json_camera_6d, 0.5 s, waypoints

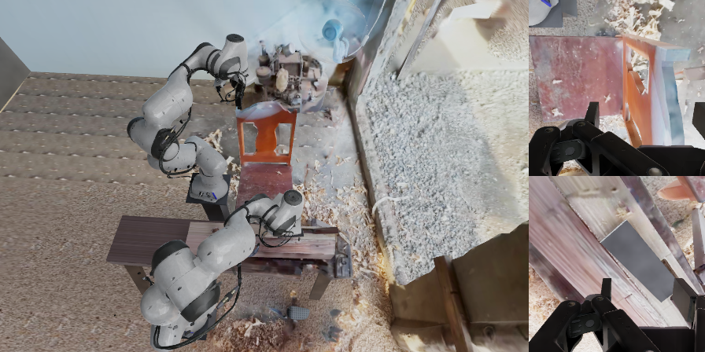R 111 248 1247, 3 50 87, 65 -67 37, 63. L -118 -368 1321, -1 48 88, 7 -87 48, 88. Camera 1391, 0 -51 -86
{"right": {"position": [0.111, 0.248, 1.247], "rotation": [-0.763, -0.550, 0.340, 0.646, -0.670, 0.366], "gripper": 0.063}, "left": {"position": [-0.118, -0.368, 1.321], "rotation": [-0.997, -0.071, 0.023, 0.073, -0.874, 0.480], "gripper": 0.088}}

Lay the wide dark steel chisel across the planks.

{"right": {"position": [0.259, 0.245, 1.271], "rotation": [-1.000, -0.023, 0.009, 0.024, -0.861, 0.508], "gripper": 0.062}, "left": {"position": [-0.118, -0.368, 1.321], "rotation": [-0.997, -0.071, 0.023, 0.074, -0.874, 0.480], "gripper": 0.089}}
